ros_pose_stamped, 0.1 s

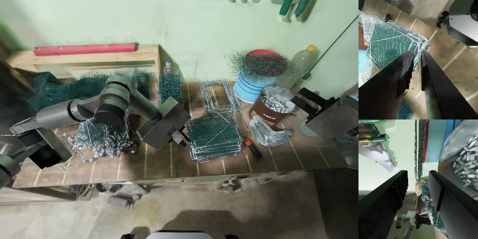R 698 -423 209, 79 61 0, 0 -1 -100, 34. L 564 -15 131, -2 -50 -87, -61 69 -38, 12. Base. Head 0 58. Camera 337 0 632, 53 1 -85, 1 -100 0
right_pose: {position: {x: 0.6980, y: -0.4234, z: 0.2093}, orientation: {x: -0.637, y: 0.309, z: -0.312, w: 0.633}}
right_gripper: {position: 0.0337}
left_pose: {position: {x: 0.5644, y: -0.0149, z: 0.1309}, orientation: {x: 0.309, y: -0.916, z: 0.240, w: 0.093}}
left_gripper: {position: 0.0123}
base: {forward: 0.0000, left: 0.0000, turn_left: 0.000}
head: {pan: 0.000, tilt: 1.012}

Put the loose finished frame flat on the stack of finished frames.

right_pose: {position: {x: 0.6978, y: -0.4236, z: 0.2093}, orientation: {x: -0.637, y: 0.309, z: -0.312, w: 0.633}}
right_gripper: {position: 0.0342}
left_pose: {position: {x: 0.5672, y: -0.0178, z: 0.1227}, orientation: {x: 0.309, y: -0.916, z: 0.240, w: 0.093}}
left_gripper: {position: 0.0120}
